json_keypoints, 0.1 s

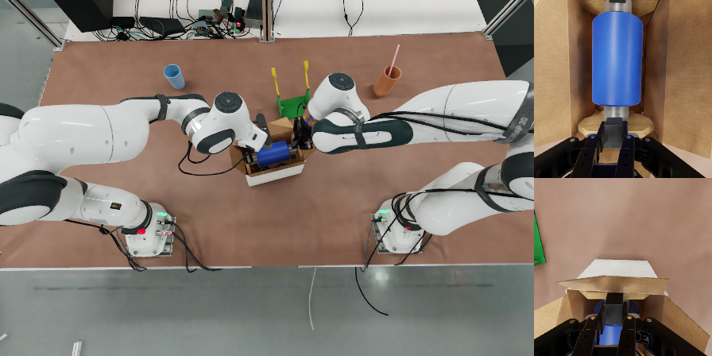R 267 -100 178, -3 23 -97, -97 -26 -3, 25. L 219 90 178, 1 -6 -100, -96 -27 1, 25. Camera -151 9 1051, 30 1 -95, -1 -100 -1
{"right": {"points": [270.5, -126.9, 294.5, 288.2, -93.9, 178.4, 245.0, -105.4, 177.1]}, "left": {"points": [218.2, 97.7, 297.5, 197.4, 84.0, 178.0, 240.7, 96.0, 177.5]}}

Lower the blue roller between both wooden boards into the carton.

{"right": {"points": [270.6, -123.8, 270.5, 274.9, -95.3, 153.6, 255.6, -100.8, 153.3]}, "left": {"points": [215.3, 93.5, 271.5, 205.8, 86.0, 151.6, 225.4, 91.3, 151.5]}}
